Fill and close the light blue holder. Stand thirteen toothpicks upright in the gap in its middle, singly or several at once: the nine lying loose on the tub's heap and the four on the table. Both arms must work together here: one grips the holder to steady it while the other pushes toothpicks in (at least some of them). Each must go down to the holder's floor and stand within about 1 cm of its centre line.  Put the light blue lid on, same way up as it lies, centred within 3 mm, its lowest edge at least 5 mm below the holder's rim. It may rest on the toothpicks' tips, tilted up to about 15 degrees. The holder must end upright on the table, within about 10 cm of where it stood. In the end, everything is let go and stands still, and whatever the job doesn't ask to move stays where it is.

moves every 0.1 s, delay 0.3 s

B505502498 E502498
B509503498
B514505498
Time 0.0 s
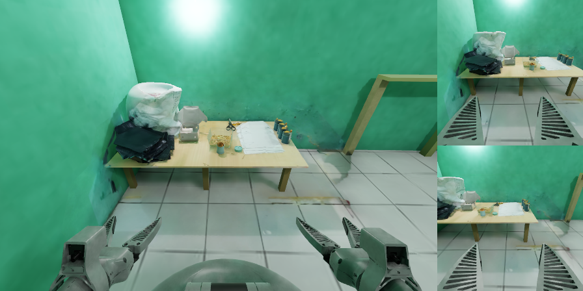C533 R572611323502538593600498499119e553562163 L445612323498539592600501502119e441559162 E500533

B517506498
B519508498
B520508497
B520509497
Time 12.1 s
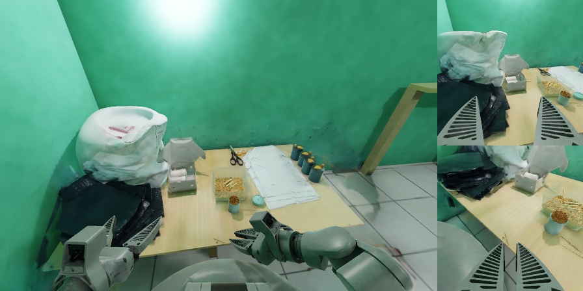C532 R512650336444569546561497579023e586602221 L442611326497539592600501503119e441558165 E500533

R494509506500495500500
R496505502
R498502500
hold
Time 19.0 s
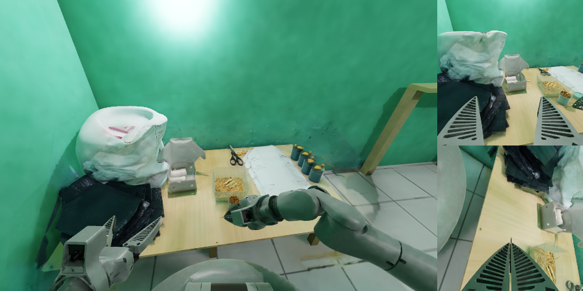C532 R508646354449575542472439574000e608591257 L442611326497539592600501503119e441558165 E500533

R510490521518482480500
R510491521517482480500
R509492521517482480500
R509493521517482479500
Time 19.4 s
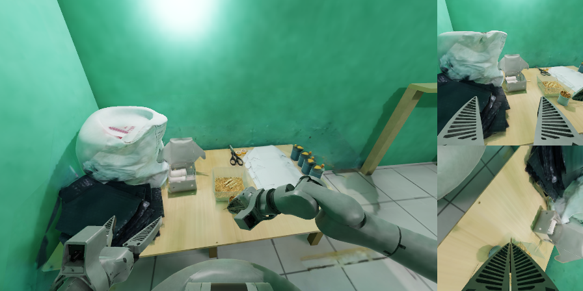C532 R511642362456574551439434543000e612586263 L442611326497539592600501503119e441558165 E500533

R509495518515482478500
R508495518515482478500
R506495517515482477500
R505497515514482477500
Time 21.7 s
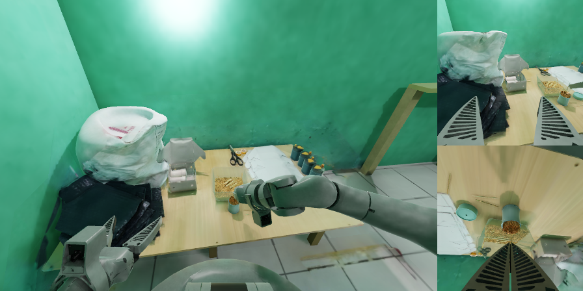C532 R520640379475570567407500465000e609580280 L442611326497539592600501503119e441558165 E500533

R500514499
R499513498
R499510498
R499508498
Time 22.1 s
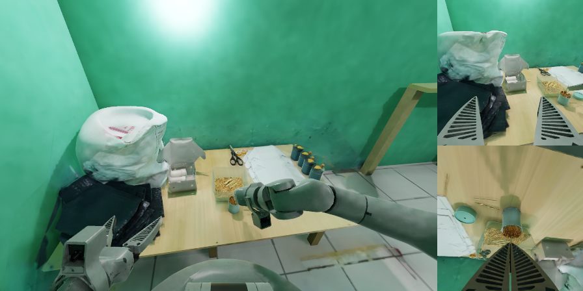C532 R520644380475569567407501464000e608581279 L442611326497539592600501503119e441558165 E500533

R500505499500501500514
R500502499500501500513
R500501500500500501511
hold
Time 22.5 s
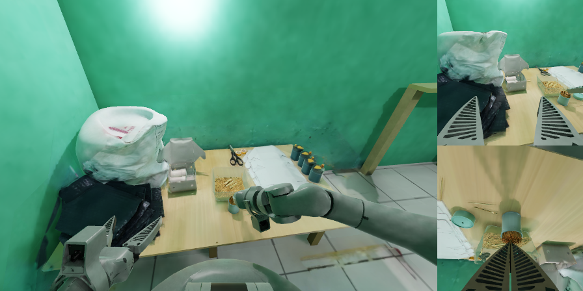C532 R520647380475570567407501464001e608582278 L442611326497539592600501503119e441558165 E500533

R502501500
hold
hold
hold
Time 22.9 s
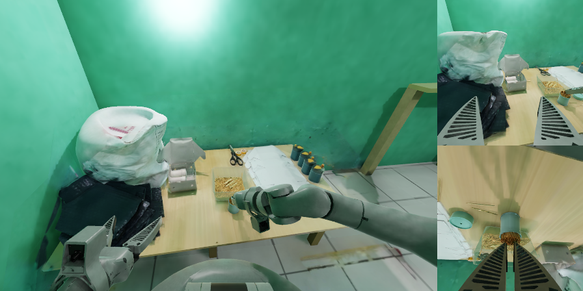C532 R519648379474569567407500464013e608582278 L442611326497539592600501503119e441558165 E500533

hold
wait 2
R501495500498502503512
R502492499497504506512
R504489497494508514506
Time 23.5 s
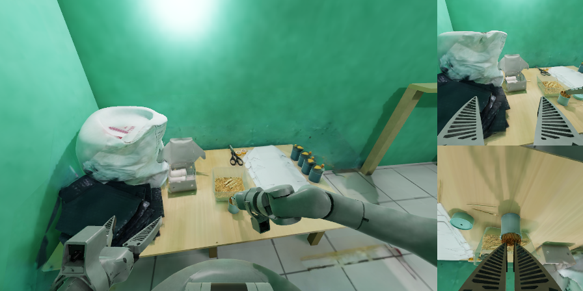C532 R520648379474569567407500464013e608582277 L442611326497539592600501503119e441558165 E500533

R505488495491511520500
R511489495487514525500
R513492494484516530500
R519497497483517530500
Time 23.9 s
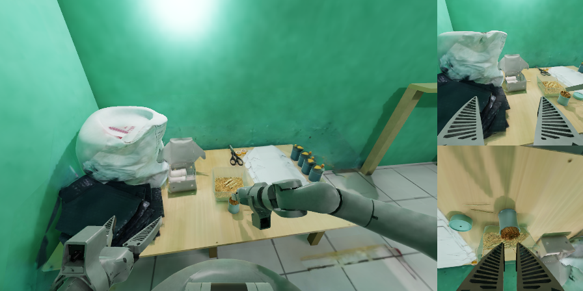C532 R520644379470569565405484473024e611581275 L442611326497539592600501503119e441558165 E500533

R521503497482516530500
R522506498480515529500
R523509498478514529500
R522511498476512527500
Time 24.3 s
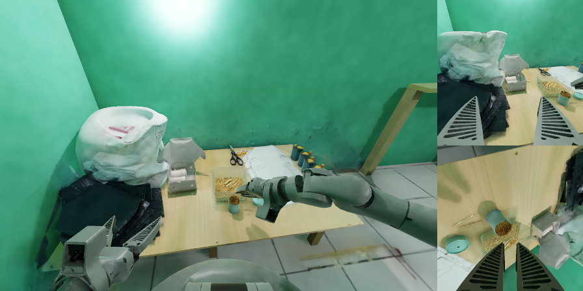C532 R523639378452566558419441501024e618577268 L442611326497539592600501503119e441558165 E500533

R521512498474511526500
R517510501472510524500
R515510502470510523500
R511511502469509520500
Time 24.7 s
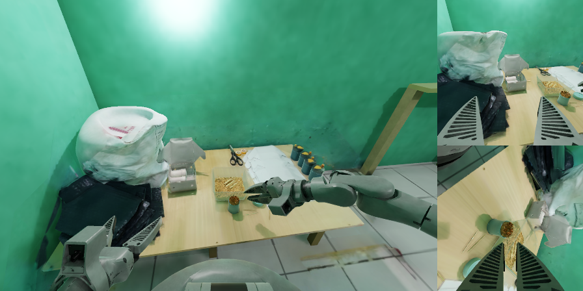C532 R531643376436561547453421539024e621575265 L442611326497539592600501503119e441558165 E500533

R510513503468509516500
R507513505466509512500
R505515505465509509500
R501515506468510503500
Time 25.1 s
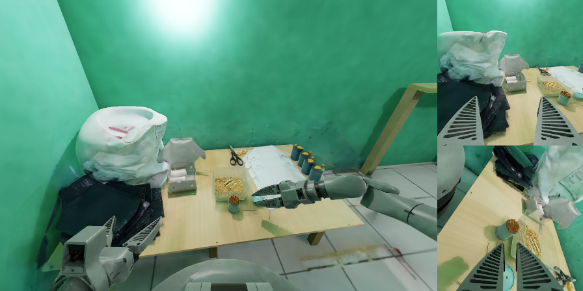C532 R538648375424558530485439578024e613580273 L442611326497539592600501503119e441558165 E500533

R498516506471509498500
R496514505479507494500
R494511506487505492500e495489516
R496507502493502493500
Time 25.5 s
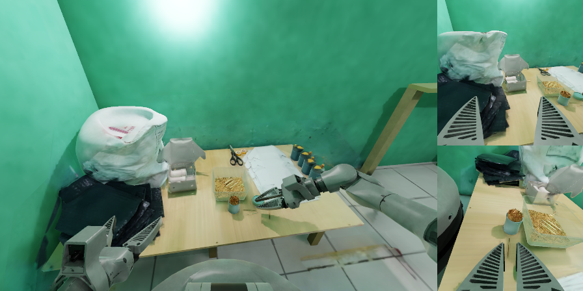C532 R541655375423562512501483598024e601582286 L442611326497539592600501503119e441558165 E500533

R498499505498501496500
R498499503
hold
hold
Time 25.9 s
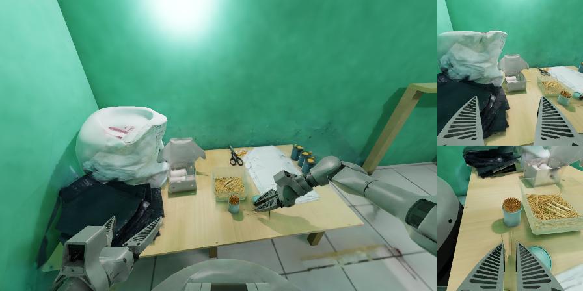C532 R539660376429571505507500600024e598579292 L442611326497539592600501503119e441558165 E500533

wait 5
R495503500501499500487
R491507500501499500487
R490507500500499500495
R492507500
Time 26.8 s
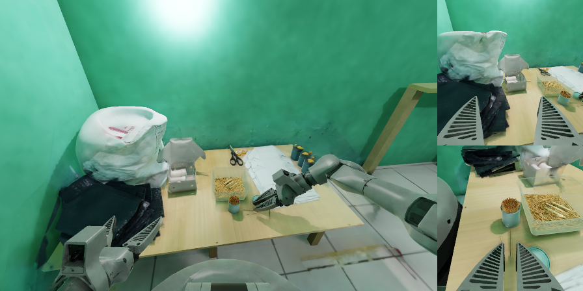C532 R539660377430571505507500600024e598579292 L442611326497539592600501503119e441558165 E500533

R494505501
R496503500e501497502
R498502501e504496501
R501499504
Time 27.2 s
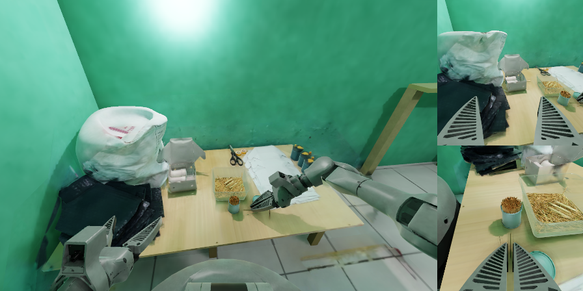C532 R536663376430572504506500600010e595580294 L442611326497539592600501503119e441558165 E500533

R502499503
R500500501
hold
hold
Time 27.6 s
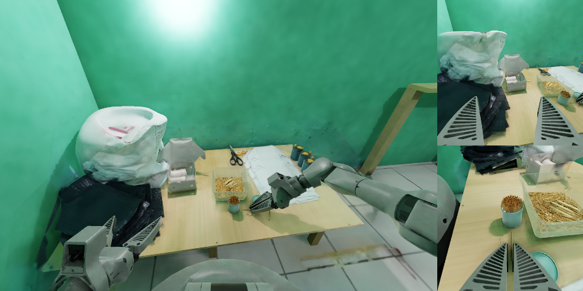C532 R535665376431572504505500600010e595579294 L442611326497539592600501503119e441558165 E500533

hold
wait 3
R500500500500500500490
R500500500500500500490
hold
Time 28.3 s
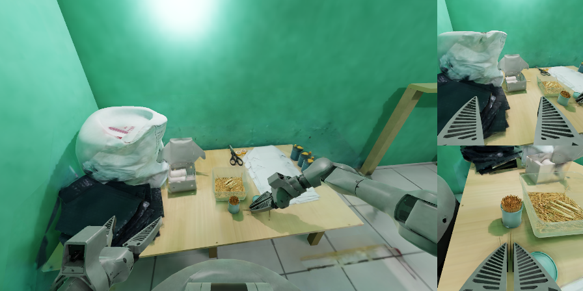C532 R535665377430572504505500600010e595579294 L442611326497539592600501503119e441558165 E500533

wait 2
R500497500
R500495500
R500490503
R500486506
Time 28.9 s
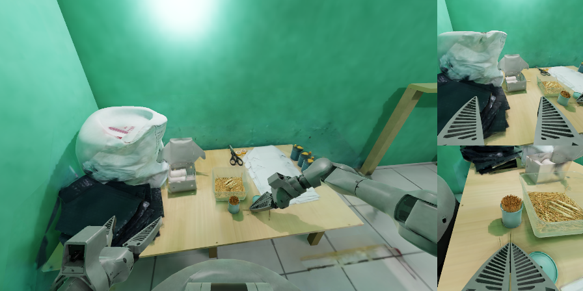C532 R535665377430572504506500600000e595579294 L442611326497539592600501503119e441558165 E500533

R500485507
R501485506e509490503
R500490504e509492501
R502493505
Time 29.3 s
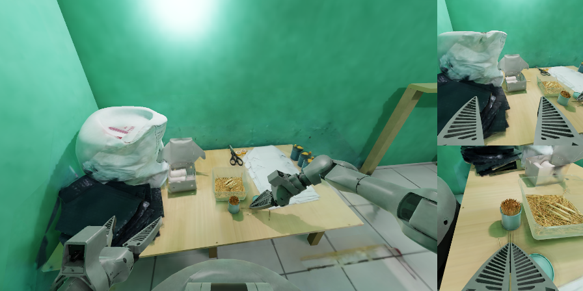C532 R535662377431572504505500600000e596577295 L442611326497539592600501503119e441558165 E500533

R500496502
hold
hold
hold
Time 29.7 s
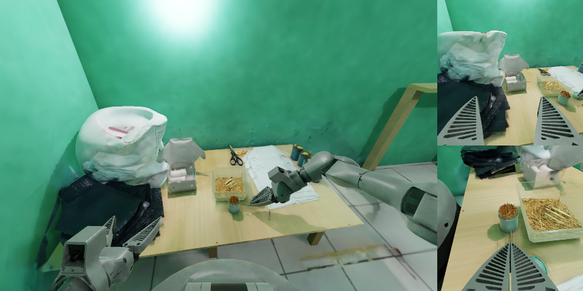C532 R535659379431572504505500600000e598575296 L442611326497539592600501503119e441558165 E500533

R500496500503499499500
R501493501506497499500
R503490499512493496500
R502486498517491495500
R501481496520488493500
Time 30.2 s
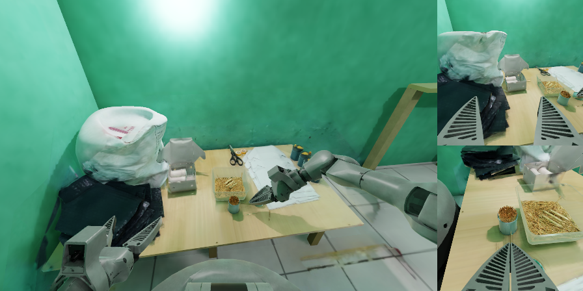C532 R535657379431572506504497600000e601574294 L442611326497539592600501503119e441558165 E500533

R501481496523486491500
R497480497524484491500
R496482496523484490500
R493483496523485489500
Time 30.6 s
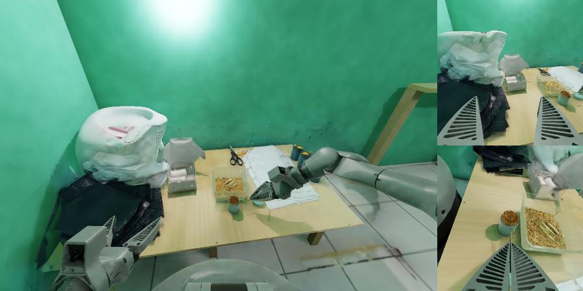C532 R535651380435575515489471595000e610571288 L442611326497539592600501503119e441558165 E500533

R492484496523485488500
R491487496521484487500
R490488497521484487500
R488488499521485486500
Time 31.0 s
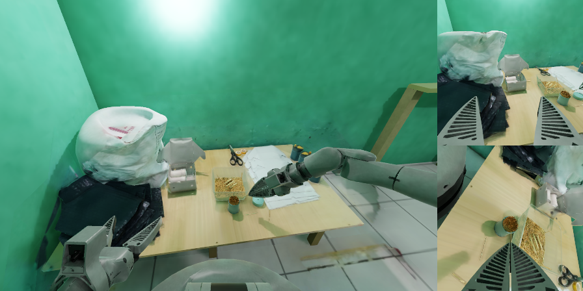C532 R533644379442577528463445575000e618566282 L442611326497539592600501503119e441558165 E500533

R488490497520485485500
R486491498519485484500
R486492498519485484500
R486494498518484483500e496508500
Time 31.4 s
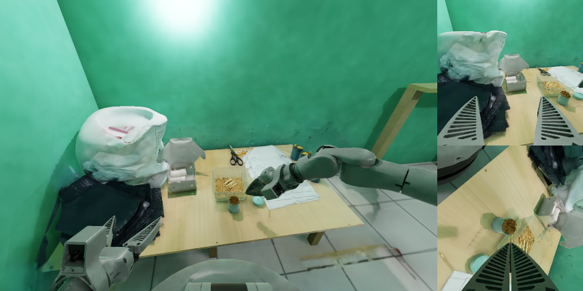C532 R530640379450577540437436544000e621563280 L442611326497539592600501503119e441558165 E500533

R486495497518484482500e494510502
R484500494516484482500
R485501493515485481500
R487500496515485480500
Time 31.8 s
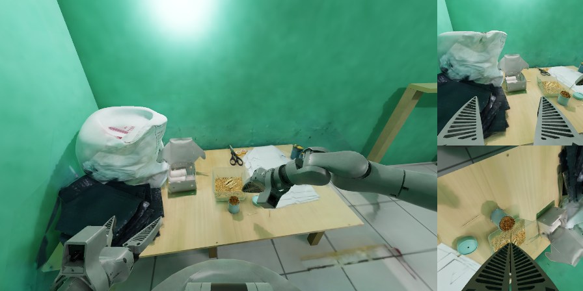C532 R526637380460575552416447511000e621564280 L442611326497539592600501503119e441558165 E500533

R487499498515485479500
R489499499513486481500
R490499499511488484500
R495499500508492488500
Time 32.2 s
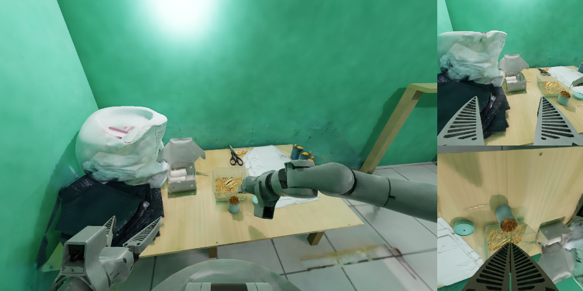C532 R522638379469573561405474482000e617568282 L442611326497539592600501503119e441558165 E500533

R496499499505495492500
R498498501503497496500
R498498501
hold
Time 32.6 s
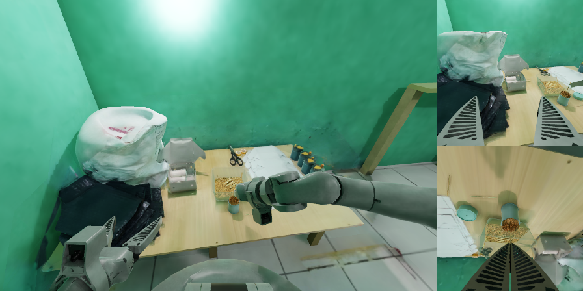C532 R520638379475570567406498467000e614569285 L442611326497539592600501503119e441558165 E500533

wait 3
R500501500
R500502500
R500505500
R500508500
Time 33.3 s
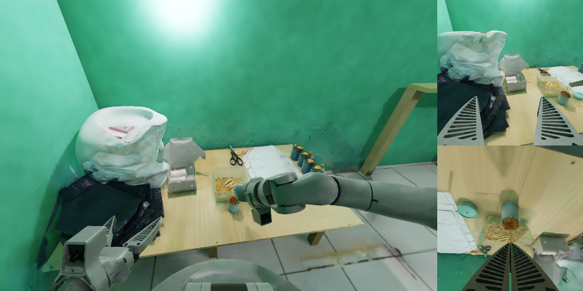C532 R519637379475569568406500465000e613570286 L442611326497539592600501503119e441558165 E500533

R501511499
R500512499
R500514500
R500515500
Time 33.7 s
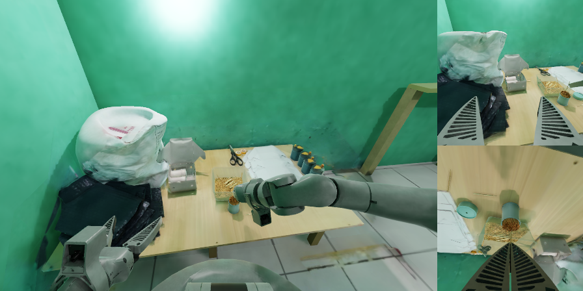C532 R519639379475569568407501464000e613570286 L442611326497539592600501503119e441558165 E500533

R501515499
R501515499
R500512499
R500509499
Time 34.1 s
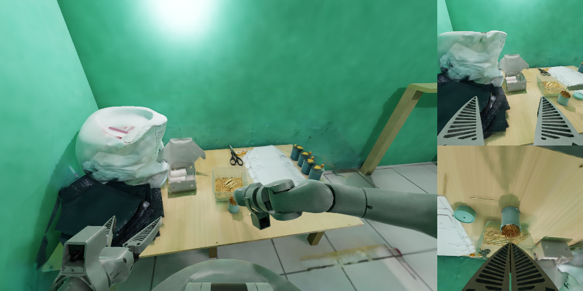C532 R519644379475569568407501464000e612572285 L442611326497539592600501503119e441558165 E500533

R500505499499501500514
R501503499499501500513
R501502499499500500511
hold
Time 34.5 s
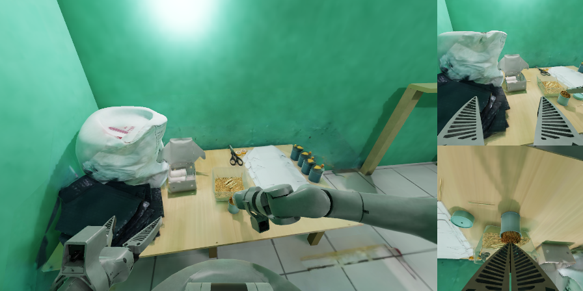C532 R519647379475569568406501465001e611573284 L442611326497539592600501503119e441558165 E500533

hold
hold
hold
hold
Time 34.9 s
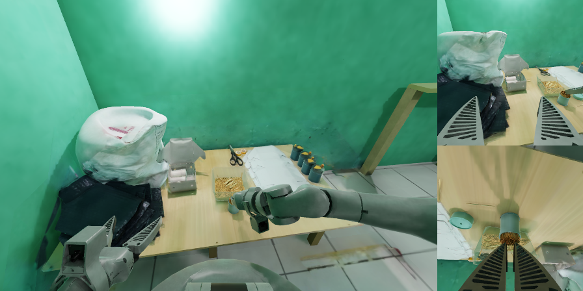C532 R519648379475570567407501464013e611574284 L442611326497539592600501503119e441558165 E500533

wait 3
R501496500501498497512
R502492499502496494512
R503488498504490488506
R505485497505485482500
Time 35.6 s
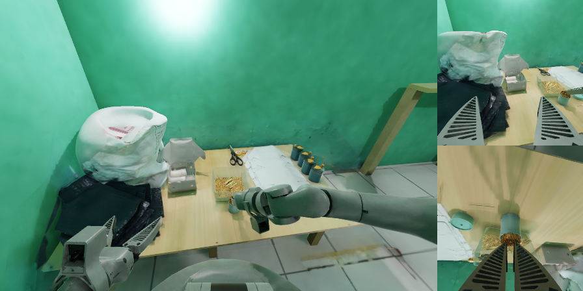C532 R519648379475570567407501464015e611573285 L442611326497539592600501503119e441558165 E500533

R509483499506480476500
R510483500506477472500
R512485501506476471500
R513486501506475471500
